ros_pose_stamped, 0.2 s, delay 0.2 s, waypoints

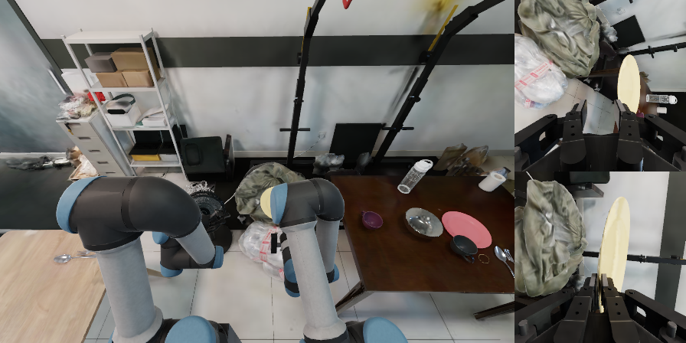R 476 -51 146, 94 3 -35, 35 0 94, 5. L 445 232 227, 53 -64 -56, 22 -53 82, 34. Camera -49 71 1048, 69 1 -72, 0 -100 -1
right_pose: {position: {x: 0.4757, y: -0.0507, z: 0.1464}, orientation: {x: 0.576, y: 0.586, z: 0.410, w: 0.396}}
right_gripper: {position: 0.0054}
left_pose: {position: {x: 0.4452, y: 0.2319, z: 0.2269}, orientation: {x: 0.854, y: 0.225, z: 0.196, w: 0.427}}
left_gripper: {position: 0.0340}

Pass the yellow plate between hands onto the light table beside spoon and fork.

right_pose: {position: {x: 0.4900, y: 0.0102, z: 0.1472}, orientation: {x: 0.504, y: 0.645, z: 0.455, w: 0.350}}
right_gripper: {position: 0.0000}
left_pose: {position: {x: 0.4603, y: 0.2288, z: 0.1995}, orientation: {x: 0.803, y: 0.296, z: 0.217, w: 0.469}}
left_gripper: {position: 0.0337}
